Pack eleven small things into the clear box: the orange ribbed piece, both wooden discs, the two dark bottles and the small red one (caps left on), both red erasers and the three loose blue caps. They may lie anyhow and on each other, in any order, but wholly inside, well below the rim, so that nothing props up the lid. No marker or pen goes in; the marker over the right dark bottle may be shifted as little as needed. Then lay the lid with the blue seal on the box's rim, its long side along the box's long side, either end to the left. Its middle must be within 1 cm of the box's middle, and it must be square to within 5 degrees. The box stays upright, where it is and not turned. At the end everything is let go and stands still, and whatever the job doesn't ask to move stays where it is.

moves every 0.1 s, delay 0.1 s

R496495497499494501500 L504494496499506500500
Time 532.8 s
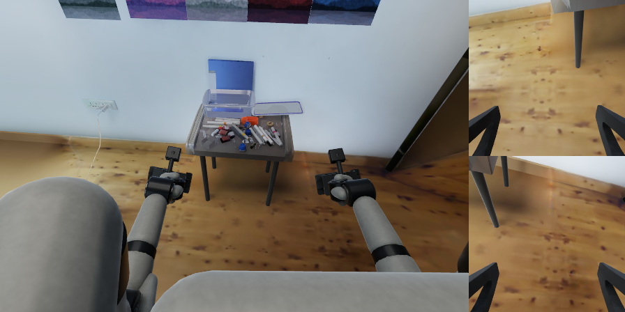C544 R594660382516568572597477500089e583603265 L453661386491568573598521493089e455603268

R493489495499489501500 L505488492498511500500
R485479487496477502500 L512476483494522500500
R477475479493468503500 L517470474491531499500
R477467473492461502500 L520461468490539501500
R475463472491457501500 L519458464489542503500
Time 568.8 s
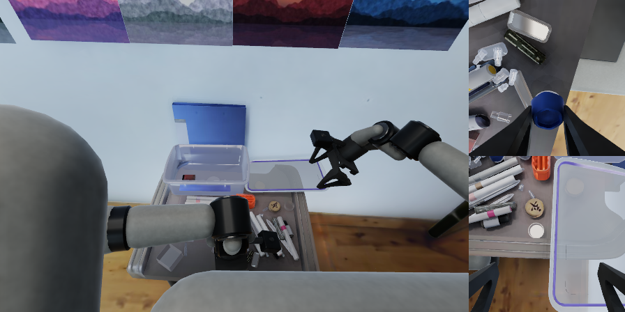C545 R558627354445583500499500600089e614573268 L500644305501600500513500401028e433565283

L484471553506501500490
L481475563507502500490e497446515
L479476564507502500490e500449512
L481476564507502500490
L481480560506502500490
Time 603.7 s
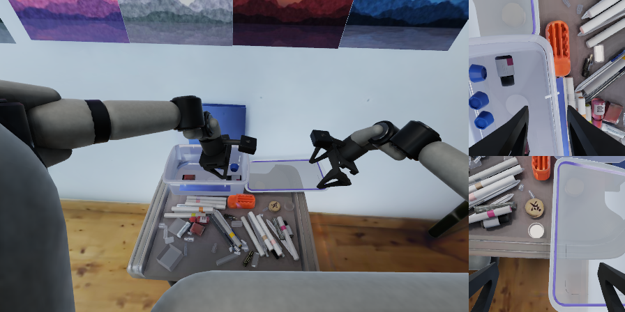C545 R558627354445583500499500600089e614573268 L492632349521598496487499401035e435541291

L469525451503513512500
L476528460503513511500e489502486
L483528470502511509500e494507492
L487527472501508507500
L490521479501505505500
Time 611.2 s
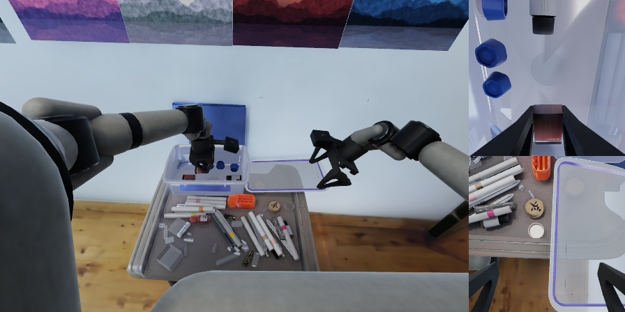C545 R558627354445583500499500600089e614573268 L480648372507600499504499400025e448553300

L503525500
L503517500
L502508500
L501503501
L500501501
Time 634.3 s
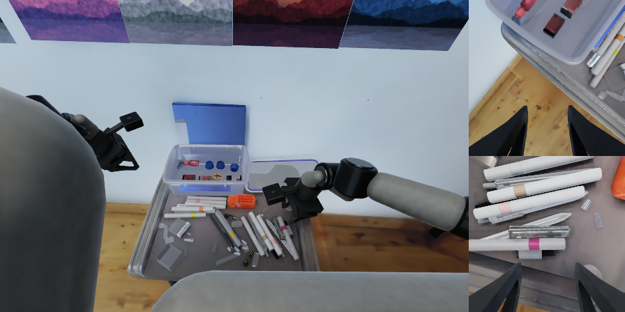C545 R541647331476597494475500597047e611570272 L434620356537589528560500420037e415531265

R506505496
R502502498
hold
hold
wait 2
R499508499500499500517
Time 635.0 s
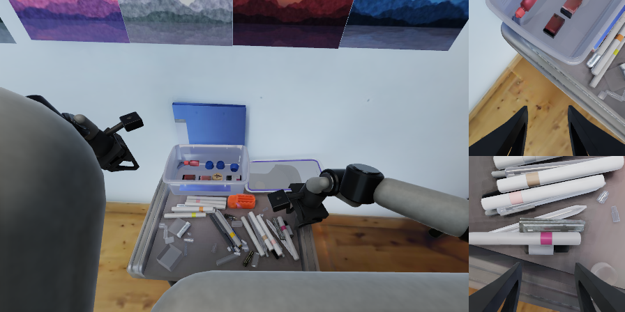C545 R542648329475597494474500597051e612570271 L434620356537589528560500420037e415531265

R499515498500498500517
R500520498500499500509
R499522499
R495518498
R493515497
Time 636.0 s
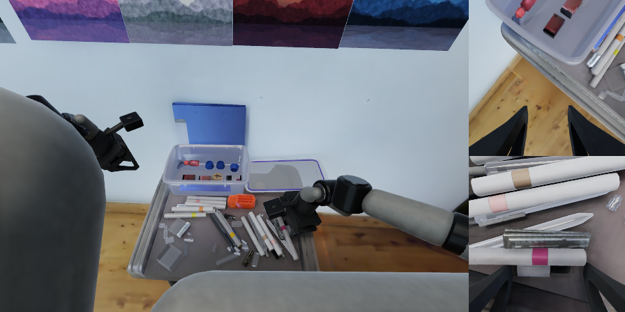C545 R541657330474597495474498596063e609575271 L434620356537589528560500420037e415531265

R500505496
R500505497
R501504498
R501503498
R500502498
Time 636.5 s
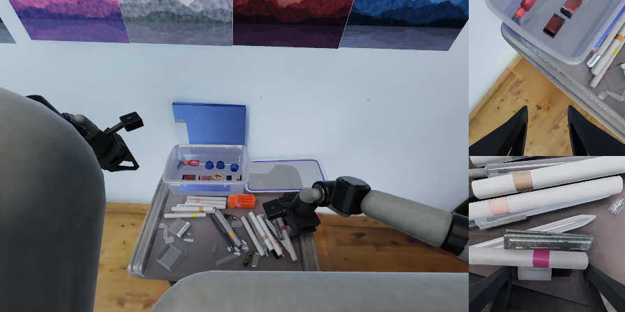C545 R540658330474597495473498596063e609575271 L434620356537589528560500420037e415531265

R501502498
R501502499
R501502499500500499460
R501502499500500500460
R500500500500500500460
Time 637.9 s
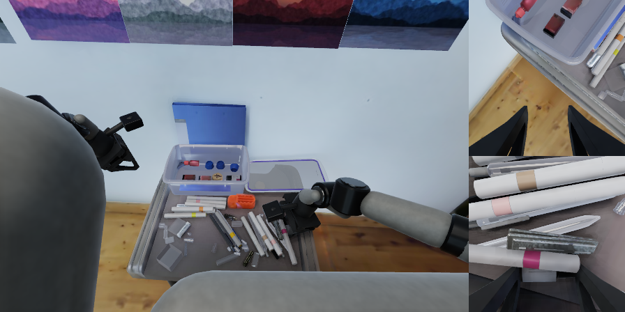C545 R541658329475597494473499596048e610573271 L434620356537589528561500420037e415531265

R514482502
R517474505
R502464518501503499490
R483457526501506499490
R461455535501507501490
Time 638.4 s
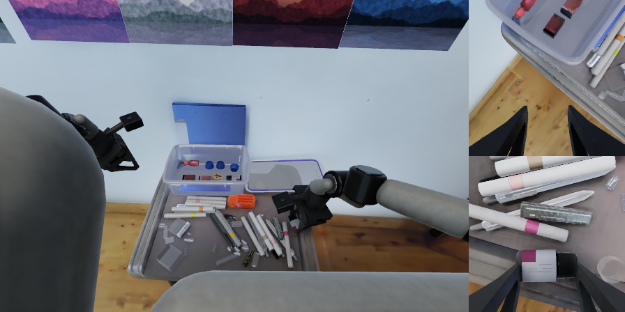C545 R542644334477597494479501598048e608570275 L435620356537589527560500420037e415531265

R451457541502507501490
R448465543502508501490
R448471543501508500490
R443481541500506501490
R441485544501505501490
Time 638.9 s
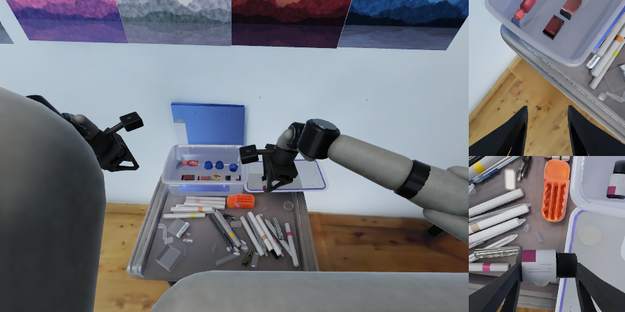C545 R518621357476597499495500600048e586562291 L434611357537589527559500420037e413522266

R441490544501506500490
R441492544501506500490
R446505535501504501490
R453517531502503502490
R468530517
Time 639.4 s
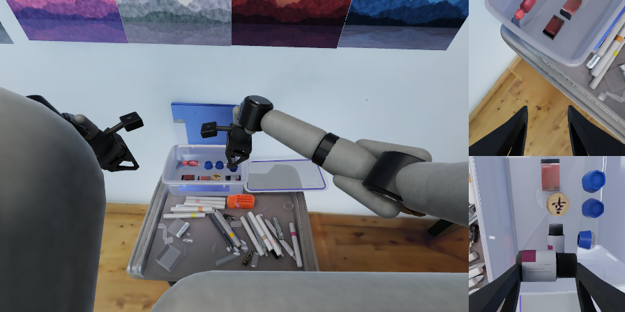C545 R496624375478597502504499600048e561562303 L434611357537589527559500420037e413522266

R480537505e468503500
R489537499e478503499
R493530500
R493518501
R491510501
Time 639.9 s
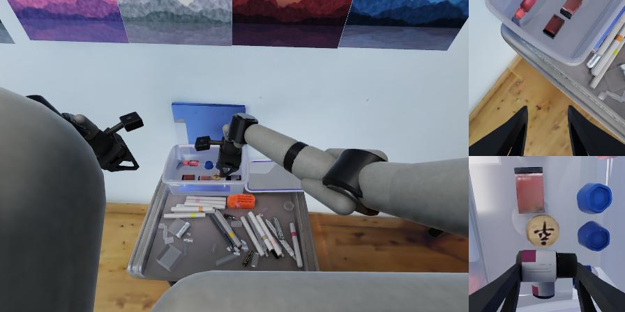C545 R494642376478598501506500600048e548562303 L434611357537589527559500420037e413522266

R492503502
R494499503
R497499502
R498500502
R498499502
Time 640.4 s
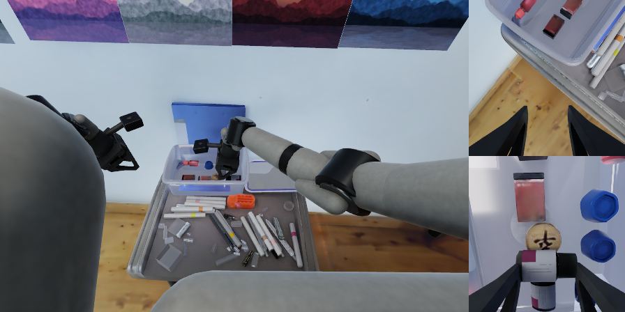C545 R492642377477597502505499600048e545562303 L434611357537589527559500420037e413522266

R498499502
R498500502
hold
hold
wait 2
R500501500500500500518
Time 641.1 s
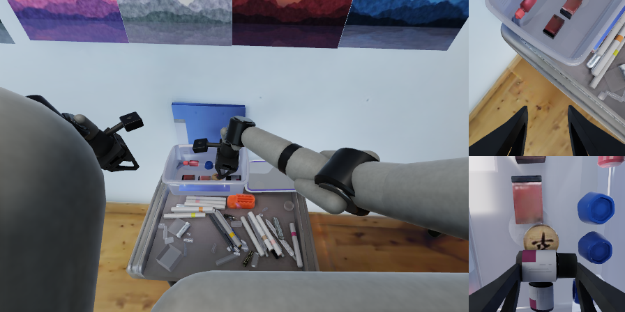C545 R492642377477597502505499600048e545562303 L434611357537589527559500420037e413522266

R500501500500500500518
R500501500500500500516
hold
hold
hold
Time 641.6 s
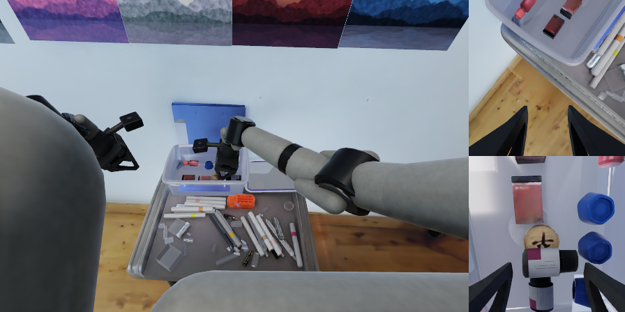C545 R492642377477597502505499600064e546562304 L434611357537589527559500420037e413522266

hold
R501492500
R502484500
R505466497
R512455496
R530459484500502503500
R545469470501502506500
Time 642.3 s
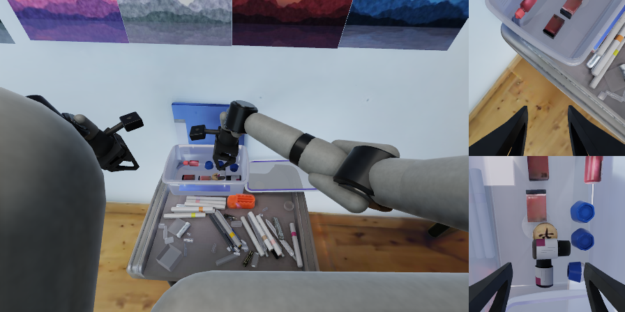C545 R493619373469595507503494600064e564564299 L434611357537589527560500420037e413522266

R564495455500503507500
R572515448498504507500
R564529452499506512500
R554531461502507516500
R534539469502505517500
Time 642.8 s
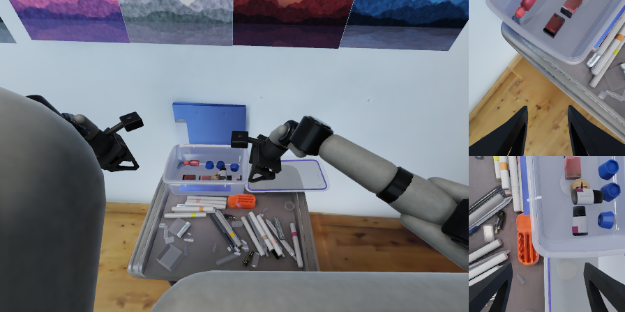C545 R519630355451586513509491599064e594582283 L434620356537589528560500420037e415531265

R519546474501504517500
R508536484500504514500
R504525489499503509500
R501511496500501504500
R502504500
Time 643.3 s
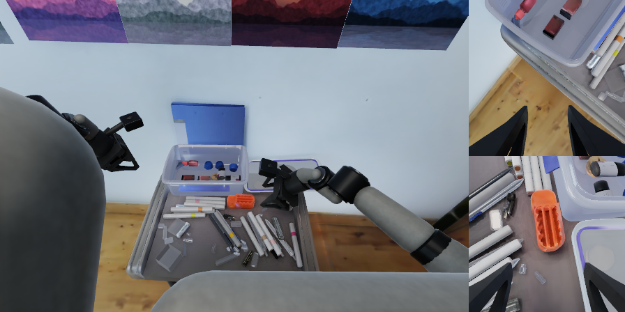C545 R523635348436575518517492598064e599583263 L434611357537589527559500420037e413522266

hold
hold
hold
R498507500500500500485
R494514501500500500485
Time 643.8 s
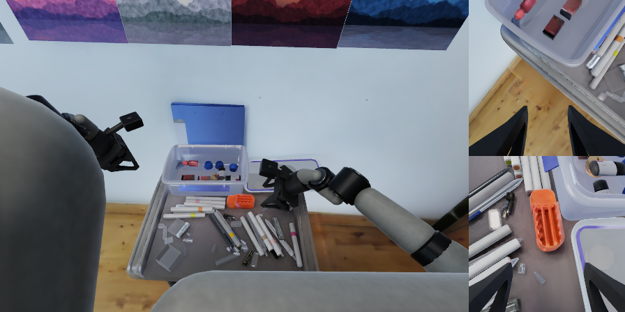C545 R523636348435574518517491598057e598584263 L434611357537589527559500420037e413522266

R491522500499500500492
R487524500
R484520500
R484514503
R483507503
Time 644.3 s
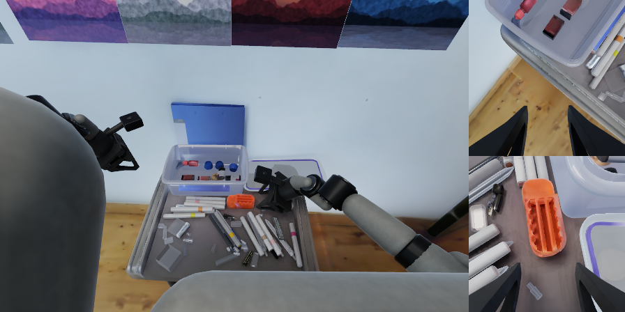C545 R518645350436574518518492598048e593587265 L434611357537589527559500420037e413522266

R483503503
R486501502
R489502499
R494503498
R498504498
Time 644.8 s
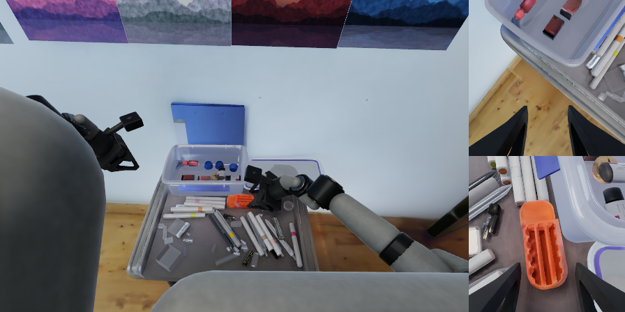C545 R513645351435573518517491598048e589588267 L434611357537589527559500420037e413522266

R500504499
R500504499
R500503499
R500502498
R500502499
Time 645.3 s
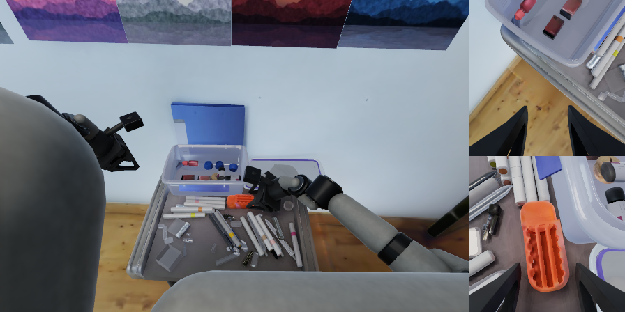C545 R513645351435574518517491598048e589588267 L434611357537589527559500420037e413522266

R500502499
hold
R500501500500501500460
R500501500500501500460
R500502499500500500465
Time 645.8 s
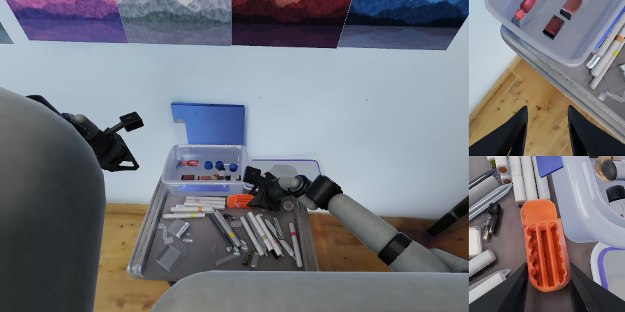C545 R513646351436574518518491598035e589588267 L434611357537589527559500420037e413522266

R500502499500500500465
R500501500500500500465
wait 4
R503497496
R507492492
R512480487
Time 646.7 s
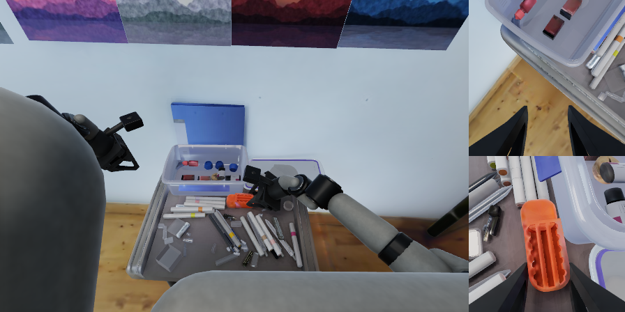C545 R513643350435574519517490598035e591587266 L434611357537589527559500420037e413522266

R518477481
R515462486498498498490
R512452493497497496490
R490448512497494495490
R473451527497494494490
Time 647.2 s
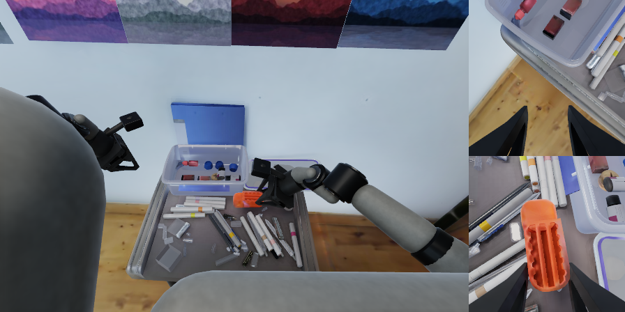C545 R517623347440579512513495599035e594579271 L434611357537589527559500419037e413522266

R455467538498495496490
R447481542499495498490
R446491543498497498490
R443492540498496499490
R445500536499496500490
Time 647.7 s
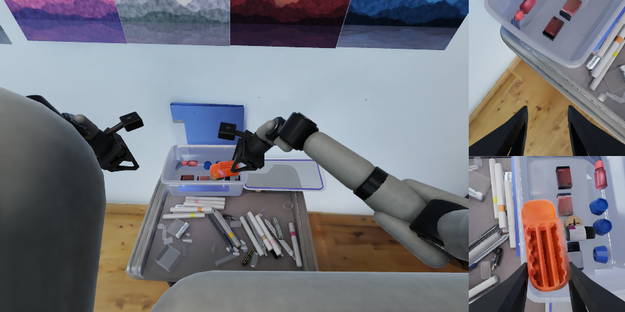C545 R494619368445583506508499600035e574573292 L434611357537589527559500420037e413522266

R449509531500496500490
R462522518
R474530508
R485529505
R492529501
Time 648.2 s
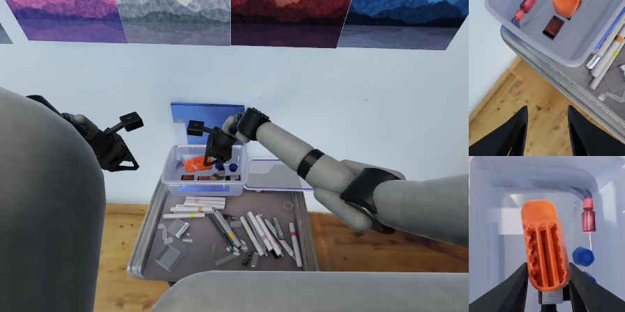C545 R479630375446584504504498600035e555569300 L434611357537589527560500420037e413522266

R494520500
R494511502
R494502502
R495497502
R498499502
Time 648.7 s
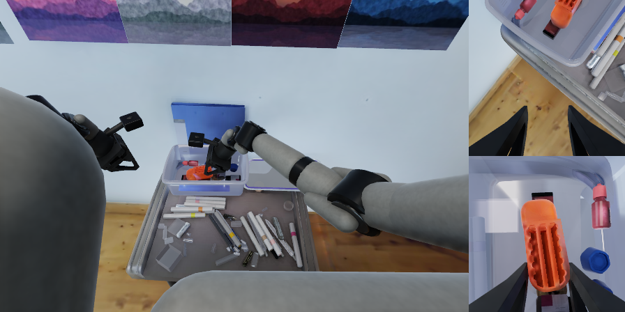C545 R479637375446584503505499600035e551570300 L434611357537589527559500420037e413522266

R499499502
R498498502
R499498502
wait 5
R500501500500500500515
R500501500500500500515
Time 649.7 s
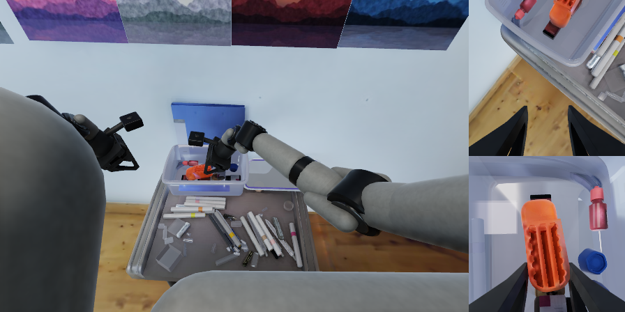C545 R479637375446584504505499600035e551570300 L434611357537589527559500420037e413522266

R500501500500500500514
hold
hold
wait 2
R503494500
R506487500
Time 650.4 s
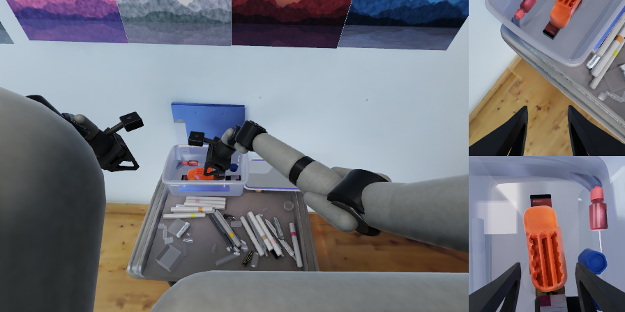C545 R478633376444583505505497600048e555570299 L434611357537589527559500420037e413522266

R514473499499501500500
R526467497497501498500
R542466494496506498500
R554471491494511498500
R566490485490516498500
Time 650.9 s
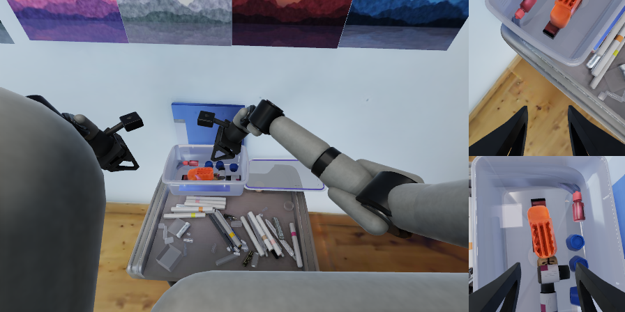C545 R491616374443582507513500599048e567571297 L434611357537589527559500420037e413522266

R573500484487520499500
R576505482487522500500
R573505481487522501500
R569504481487522503500
R569506483486524504500
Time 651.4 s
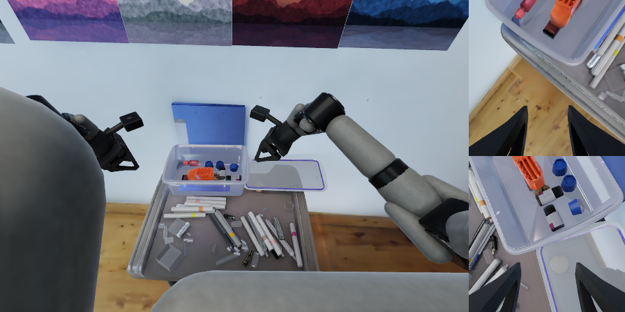C545 R527614368445582513549520585048e587575286 L434611357537589527559500420037e413522266

R565510486484525506500
R558512487483525508500e514508483
R551513491483525510500
R551515496484527510500
R546517497485527514500
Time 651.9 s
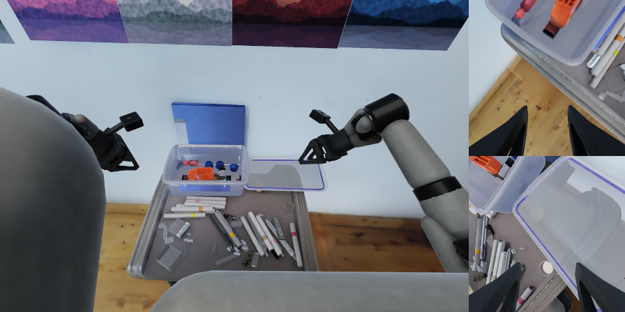C545 R563617365441578521578548540048e594579277 L434611357537589527559500420037e413522266

R537516498486526517500
R532516499488527519500
R537516502490528518500
R534516501493526518500
R528516500495524517500
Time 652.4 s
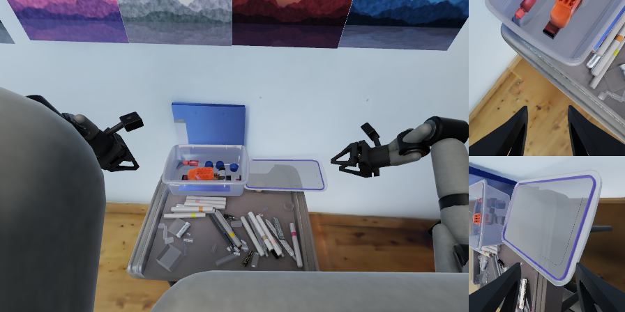C545 R584623367434562543566575494048e590583276 L434611357537589527559500420037e413522266

R519513500497519515500
R514510501498515513500
R508506501499510510500
R505504500499506507500
R500502500500502503500
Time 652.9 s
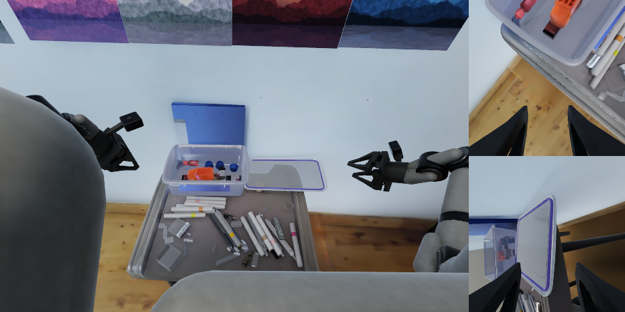C545 R592627367436552557550584480048e586587276 L434611357537589527559500420037e413522266

R498501500
R496500501
R497499501
R497500500
R497500500
R497500500
R498500500
hold
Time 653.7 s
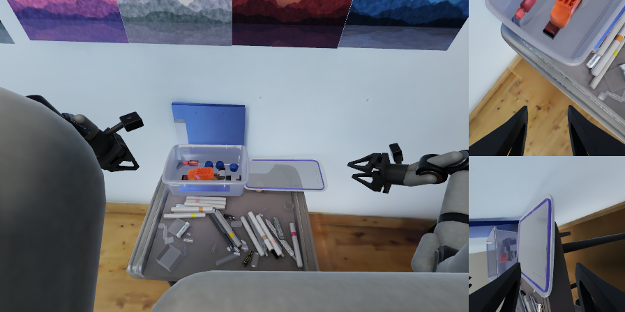C545 R591627367436551557550584480048e585587276 L434611357537589527559500420037e413522266

hold
hold
R494507499500502508487
R490514498500503515487
R485523497501506522493
R483527497503508525500
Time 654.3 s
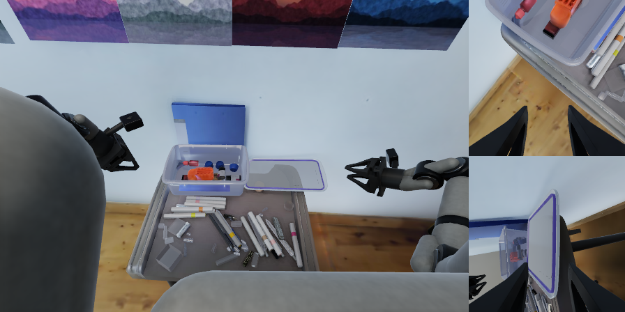C545 R588631367430538560532592479035e584587276 L434611357537589527559500420037e413522266

R478523498502507520500
R476520498501504513500
R477510504502502506500e492508496
R481504505e493507496
R488506502
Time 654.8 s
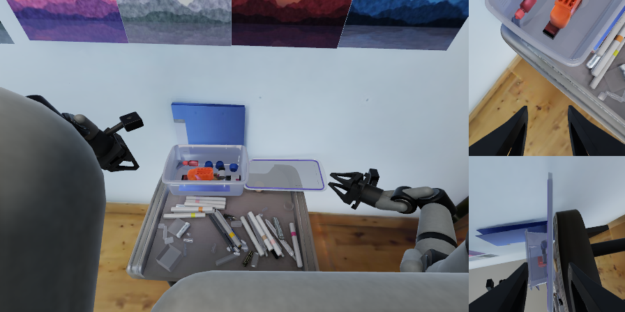C545 R577637367427520566509598481035e581590275 L434611357537589527559500420037e413522266

R491507501
R496506501
R498504501
R502504500
R502504500
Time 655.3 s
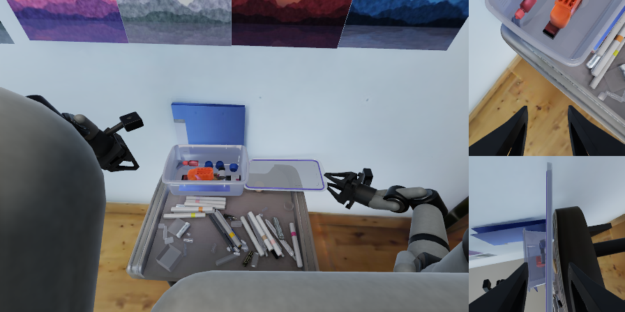C545 R575638368427520565510598481035e579591275 L434611357537589527559500420037e413522266

R502503500
R502503500
R501503499
R501503499
R500503500
hold
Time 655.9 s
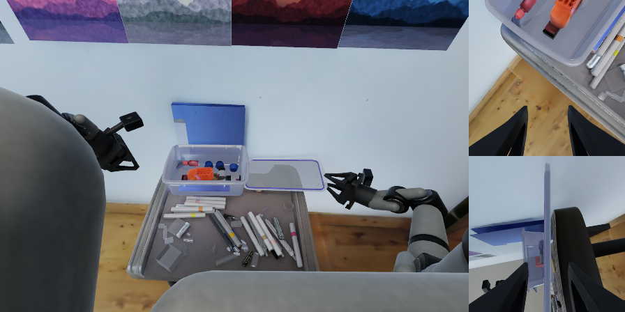C545 R575639368428520566510598481035e579591274 L434611357537589527559500420037e413522266

hold
hold
R500500500500500500464
R500500500500500500464
R499501500500500500480
